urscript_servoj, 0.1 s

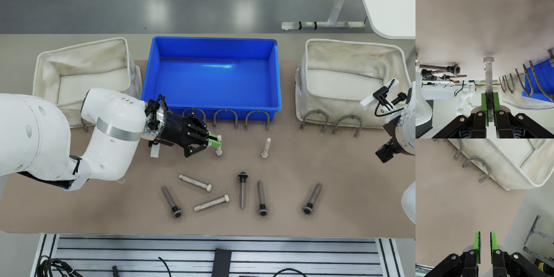R joints 29 -53 -16 -160 -40 119 3, 367 -409 190, 39 -23 -89, 47 -78 41, 16. L joints -20 5 -9 -135 -89 132 -48, 429 6 76, 0 -84 -54, 100 0 0, 10. Camera -1 0 853, 49 3 -87, 2 -100 -2
servoj([0.5060, -0.9308, -0.2821, -2.7898, -0.6965, 2.0838, 0.0455]) # right
rq_move(207) # right
servoj([-0.3484, 0.0856, -0.1625, -2.3585, -1.5566, 2.3075, -0.8360]) # left
rq_move(227) # left

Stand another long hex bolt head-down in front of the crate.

rq_move(205) # right
servoj([-0.3496, 0.1003, -0.1668, -2.3511, -1.5570, 2.3203, -0.8316]) # left
rq_move(255) # left
